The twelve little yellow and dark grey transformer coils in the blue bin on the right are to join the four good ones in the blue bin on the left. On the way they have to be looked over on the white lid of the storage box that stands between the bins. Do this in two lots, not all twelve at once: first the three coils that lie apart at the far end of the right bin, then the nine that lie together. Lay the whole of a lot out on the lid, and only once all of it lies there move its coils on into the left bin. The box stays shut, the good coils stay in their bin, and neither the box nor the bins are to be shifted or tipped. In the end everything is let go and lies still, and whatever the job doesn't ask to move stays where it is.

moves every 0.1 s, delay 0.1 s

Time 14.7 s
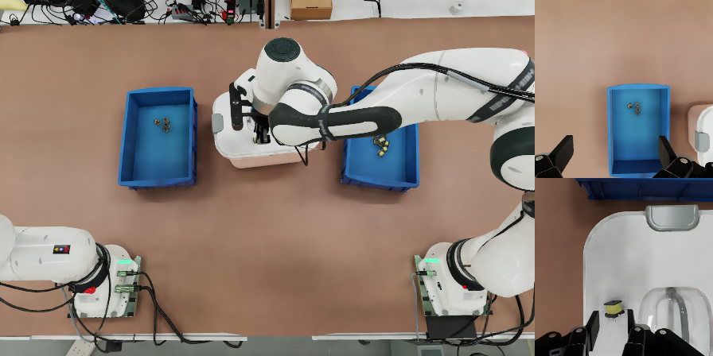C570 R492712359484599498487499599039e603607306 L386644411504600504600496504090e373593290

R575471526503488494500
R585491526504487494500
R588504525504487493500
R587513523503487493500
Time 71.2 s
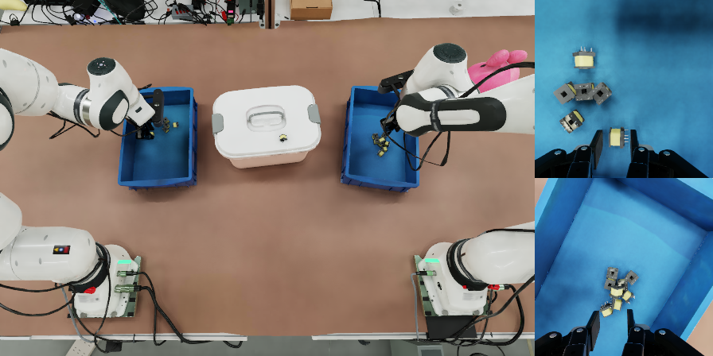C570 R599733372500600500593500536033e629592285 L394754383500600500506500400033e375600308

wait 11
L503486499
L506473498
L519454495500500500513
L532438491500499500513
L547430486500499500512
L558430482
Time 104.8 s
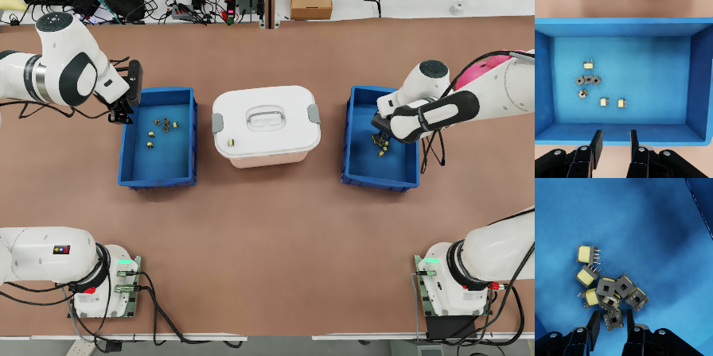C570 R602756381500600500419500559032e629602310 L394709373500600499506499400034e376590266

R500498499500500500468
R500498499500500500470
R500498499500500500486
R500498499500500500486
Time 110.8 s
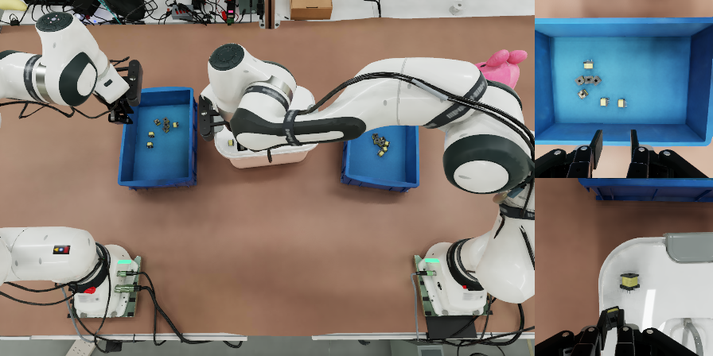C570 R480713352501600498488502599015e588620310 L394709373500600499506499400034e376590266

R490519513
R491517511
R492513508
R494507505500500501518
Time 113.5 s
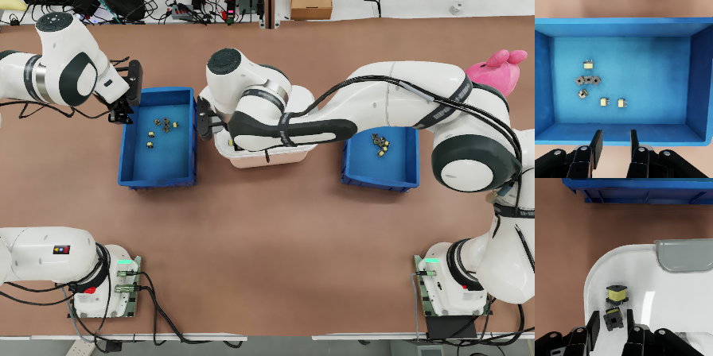C570 R477718356500600500489500599033e586623311 L394709373500600499506499400034e376590266

hold
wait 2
R504486501
R507471501500498500500
R527458501500494500506
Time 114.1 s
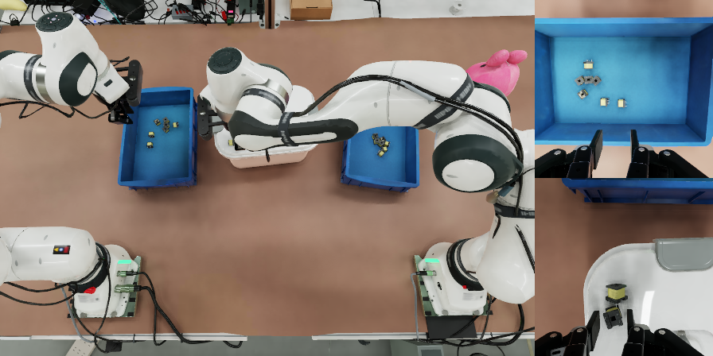C570 R478717356500600500489500599033e587622311 L394709373500600499506499400034e376590266

R547449501499489500506
R570459500498485500506
R588473498497483500500
R597492497498482500500
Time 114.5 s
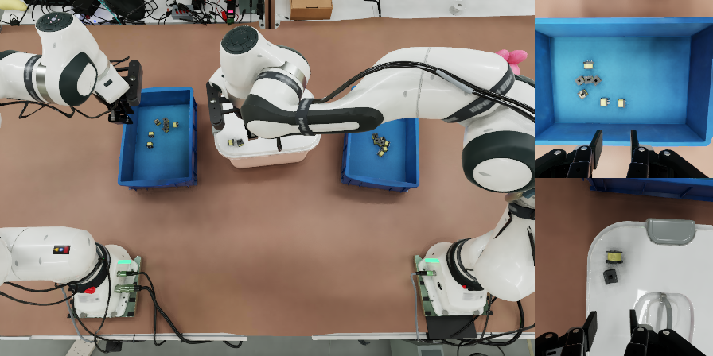C570 R489704359501600502480499598039e596613308 L394709373500600499506499400034e376590266

R598505496498482501500
R595515495499483502500
R592518495499483502500
R589520497500483503500
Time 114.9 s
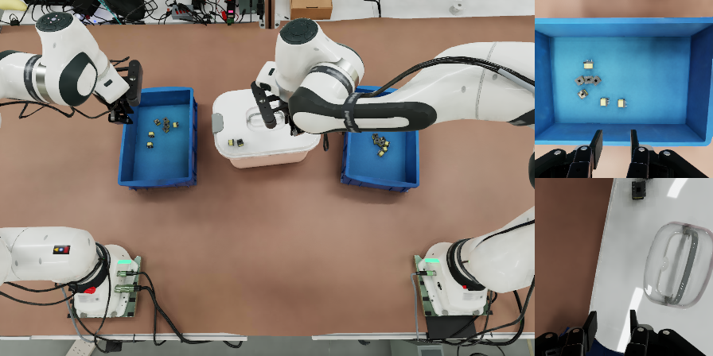C570 R519705361503600499464501593039e612599298 L394709373500600499506499400034e376590266

R586520498500483503500
R584521501501483503500
R582521502501483504500
R579523503501482504500
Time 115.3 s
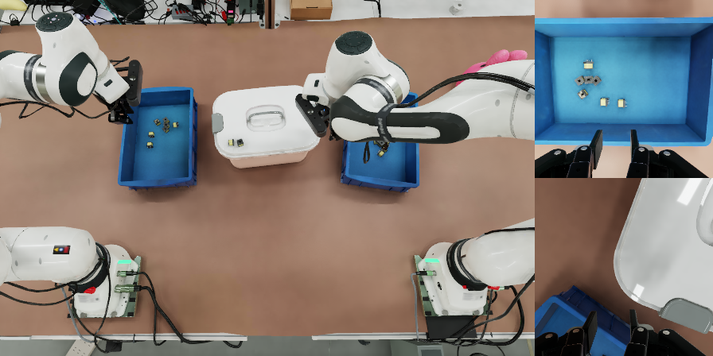C570 R547714361504600498449503586039e620594286 L394709373500600499506499400034e376590266

R577524504501482504500
R575526505502483504500
R574527506502483504500
R568527507502483504500
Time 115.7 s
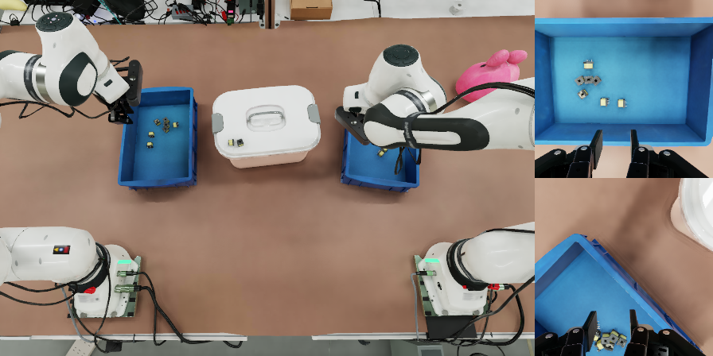C570 R576726362504600498434504575039e625591279 L394709373500600499506499400034e376590266

R564527507501484504500
R548523507501487504500
R535520508502490504500
R515511509502493504500
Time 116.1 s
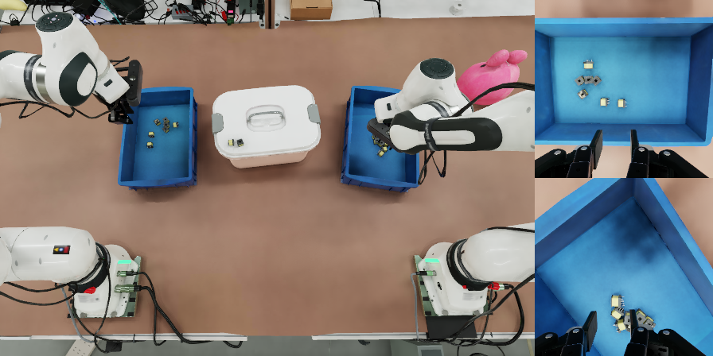C570 R595735362503600498426504567039e627591279 L394709373500600499506499400034e376590266

R501504509502495503500
R493500510501497503500
R490498511501497503500
R490498511501497503500
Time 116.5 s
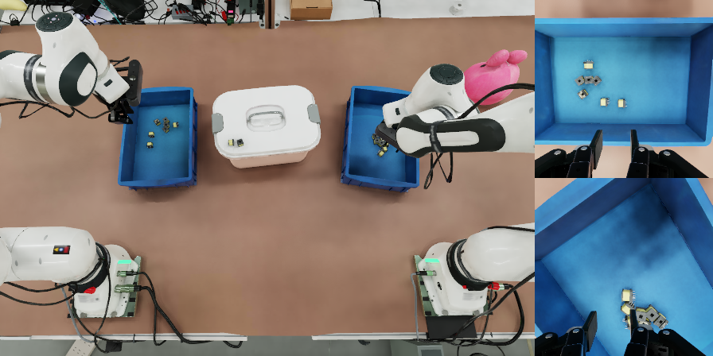C570 R600737361503600499424503565039e628591279 L394709373500600499506499400034e376590266

R490498511501497503500
R490498510501498503500
R492499508
R494500505
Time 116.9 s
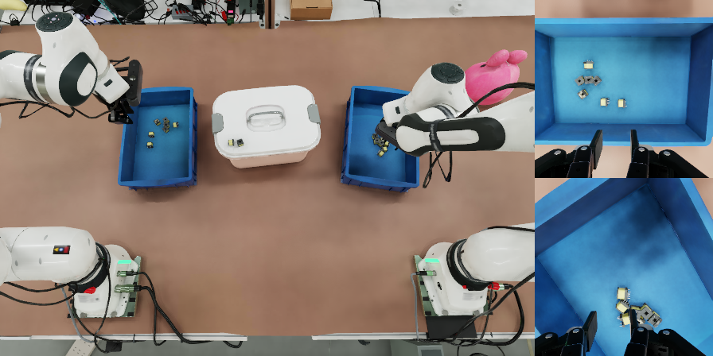C570 R598736363501600500422501563039e628591280 L394709373500600499506499400034e376590266

R496502502
R497502500
R498501499
hold
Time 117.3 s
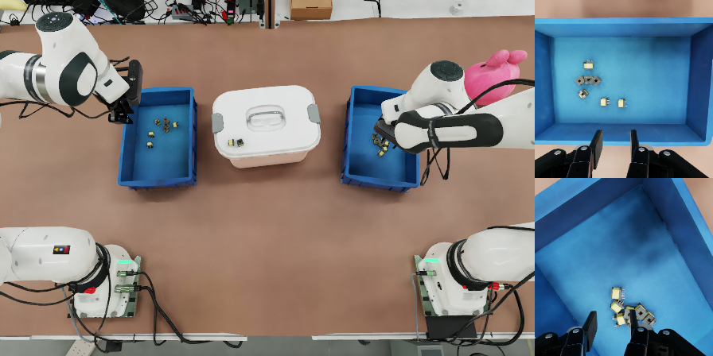C570 R597737364500600500422500563039e628591281 L394709373500600499506499400034e376590266

hold
hold
hold
R502499500
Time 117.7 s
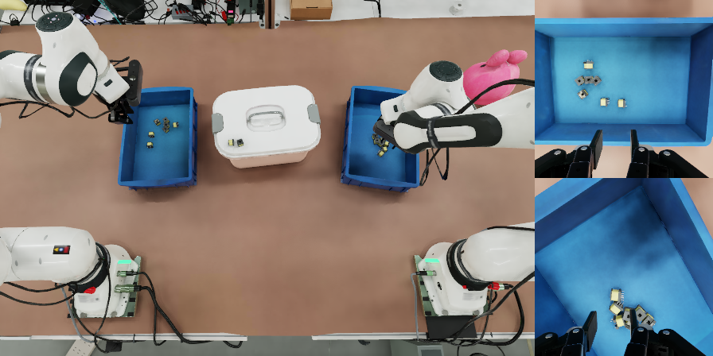C570 R597737364500600500422500562039e628591281 L394709373500600499506499400034e376590266

hold
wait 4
R499509497
R497520495
R497532495
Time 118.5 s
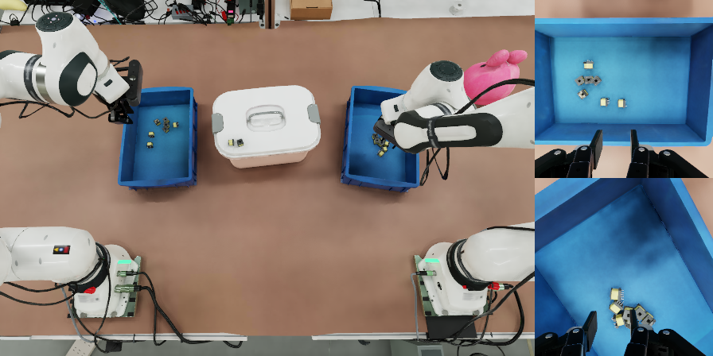C570 R597737364500600500422499563039e628592282 L394709373500600499506499400034e376590266

R498542494
R499542496
R500538498
R501527499
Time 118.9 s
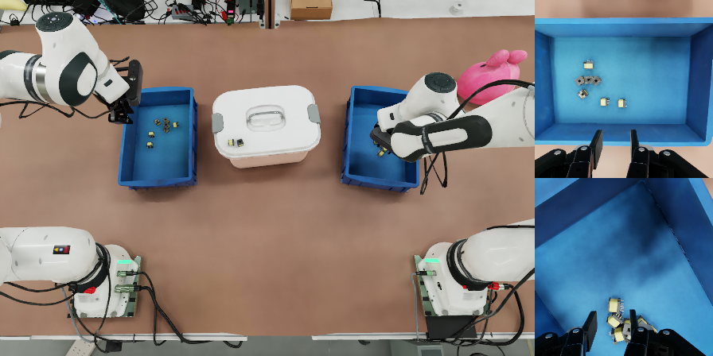C570 R596746363499600501422498563039e627593289 L394709373500600499506499400034e376590266

R501516501
R502507502
R501503503
R501502503
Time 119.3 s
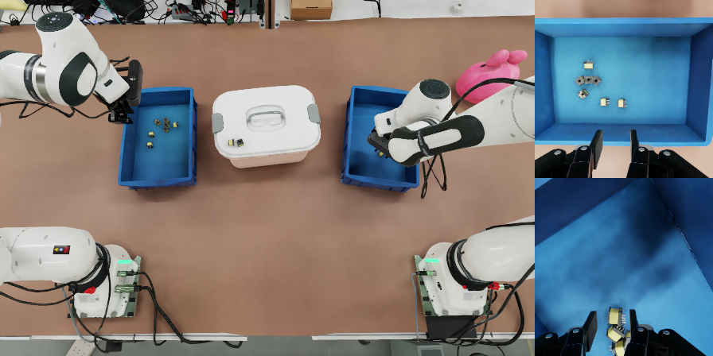C570 R596751362498600500422499563039e626595294 L394709373500600499506499400034e376590266

R502502503
R502502502
R501502502
R501503501
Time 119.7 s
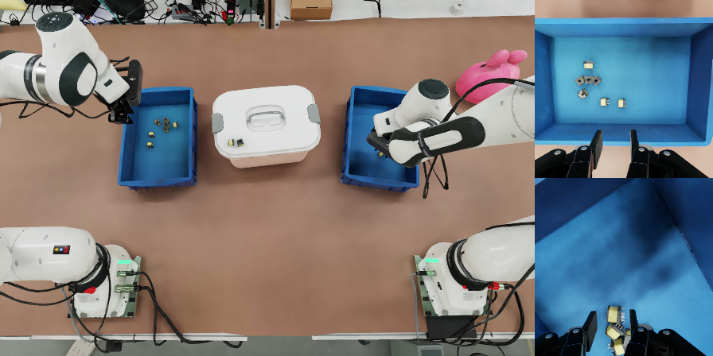C570 R596750362500600500422499563039e626595294 L395709373500600499506499400034e376590266

R501502501
R502505501
R502508501
R501507500
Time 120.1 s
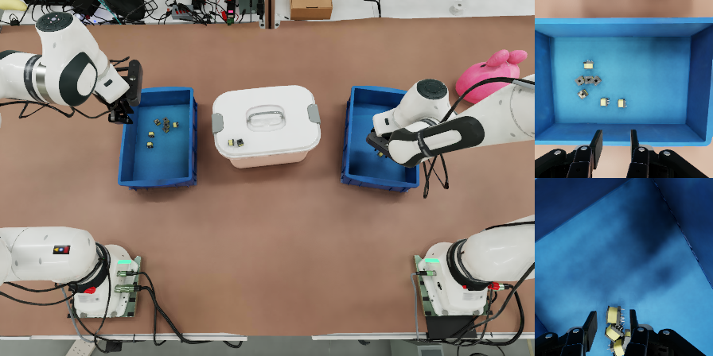C570 R596751362500600500422500563039e626595295 L395709373500600499506499400034e376590266

R500506500
R499506501
R500507501
R500508501
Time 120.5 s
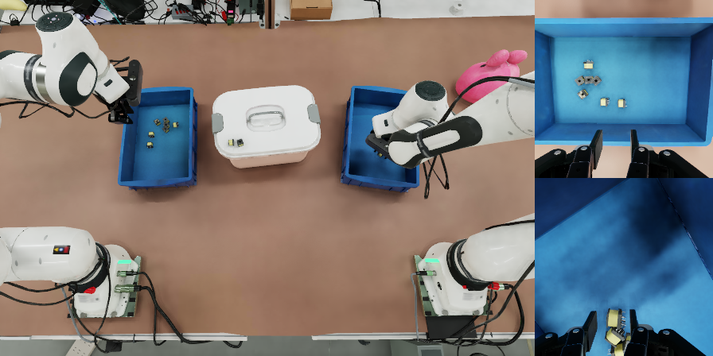C570 R596754362500600500422501563039e626596298 L395709373500600499506499400034e376590266

R500509501
R499506500
R499503500
R499501501
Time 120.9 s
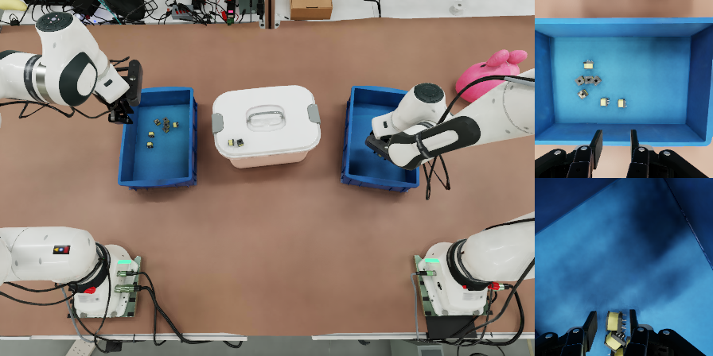C570 R596756362500600499422501563039e626597300 L395709373500600499506499400034e376590266

hold
R499499501501500500461
R499499500500500500461
R499499499500500500463
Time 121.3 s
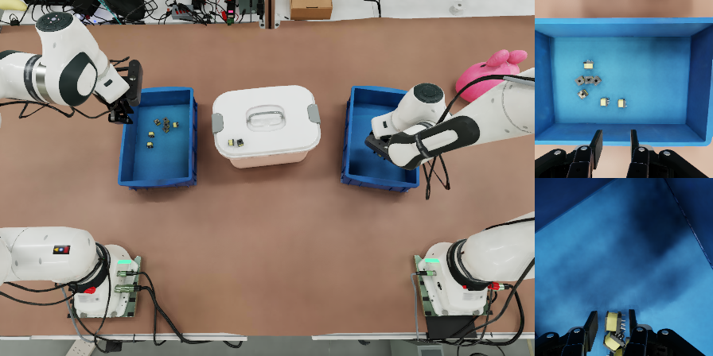C570 R596756363500600500422500563029e626597301 L395709373500600499506499400034e376590266

R499499499500500500480
R499499499500500500484
R499499499500500500484
R499499499500500500484
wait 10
R499487500
R497475500
R486454499500504500490
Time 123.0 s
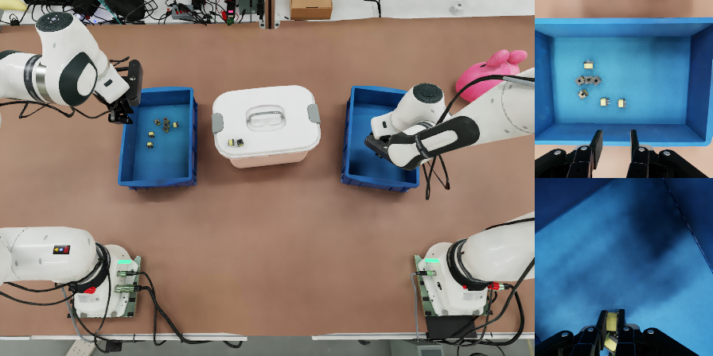C570 R596756363500600500422500563016e626597299 L395709373500600499506499400034e376590266

R476436496500507500490
R460425494500510500490
R448421491500513500490
R437427489500515500490
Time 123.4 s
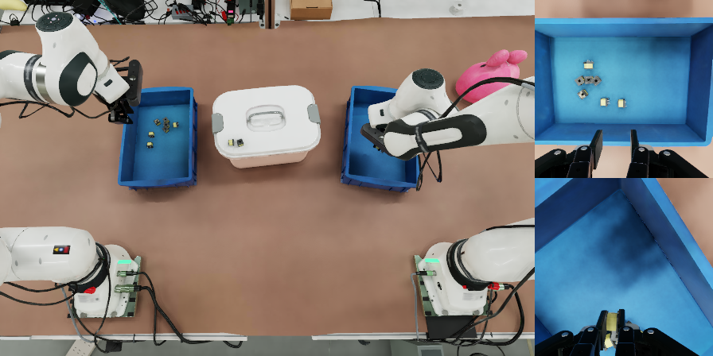C570 R588741364500600500427500569016e626593288 L395709373500600499506499400034e376590266

R431435489499516500490
R426445491499516501490
R423453493498516501490
R420459494497516501490
